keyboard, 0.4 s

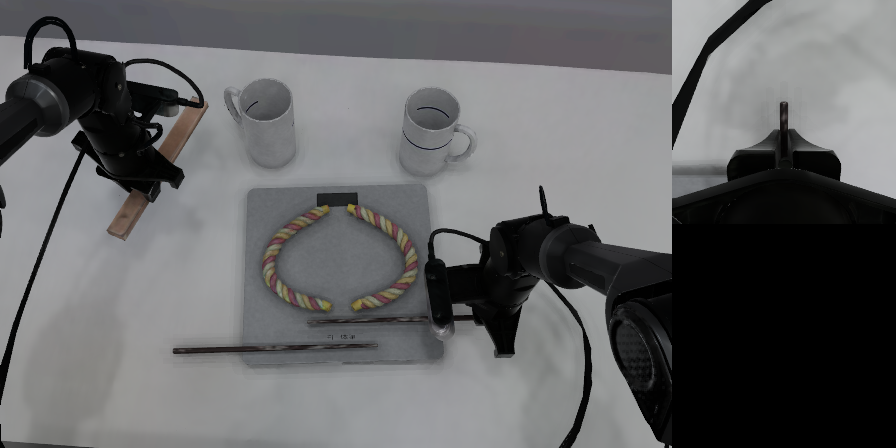R 192 825 277, 0 100 1, 3 1 -100, 6. L -255 762 435, -1 100 0, -92 -1 39, 25. Camera 869, 0 90 45, 100 0 0

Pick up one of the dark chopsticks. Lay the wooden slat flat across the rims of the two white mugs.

R> x6 L> r1 x25
